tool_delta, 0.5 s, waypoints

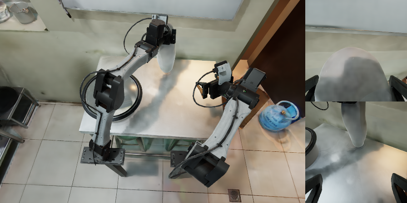R 244 581 434, -41 48 77, 89 1 46, 98. L 71 580 744, 33 29 90, 94 -16 -29, 98. Camera 877, 1 87 49, 100 -2 0

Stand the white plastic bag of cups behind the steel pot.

R500500500499500500501 L502500501498501499501
